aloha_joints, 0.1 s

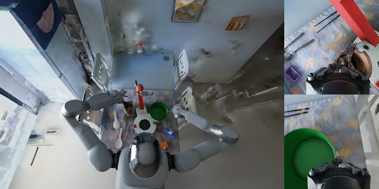R joints 20 27 -73 114 143 -24 58, 468 -238 138, 33 8 -94, -10 -99 -12, 3. L joints -46 -47 107 -96 -112 40 -6, 541 175 151, 27 -20 -94, -62 -78 -1, 8. Camera -87 26 1425, 50 -1 -87, 3 -100 2
[-0.794, -0.816, 1.871, -1.677, -1.961, 0.704, -0.109, 0.08, 0.343, 0.473, -1.281, 1.986, 2.500, -0.420, 1.007, 0.03]

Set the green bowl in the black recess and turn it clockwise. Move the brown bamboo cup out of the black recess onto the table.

[-0.799, -0.877, 1.927, -1.514, -1.849, 0.692, 0.108, 0.00, 0.344, 0.484, -1.285, 2.027, 2.469, -0.440, 1.003, 0.00]
